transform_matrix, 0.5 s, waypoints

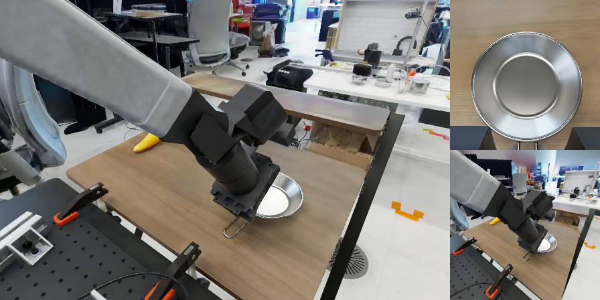R 466 -140 44, 56 0 -83, -2 -100 -2, 20. Camera 192 -316 394, 66 52 -54, 61 -79 -1
matrix: 0.827 -0.015 0.562 0.466 -0.022 -1.000 0.005 -0.140 0.562 -0.016 -0.827 0.044; gripper: 0.020

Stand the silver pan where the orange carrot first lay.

matrix: 0.827 0.001 0.562 0.462 -0.007 -1.000 0.012 -0.143 0.562 -0.014 -0.827 0.025; gripper: 0.009
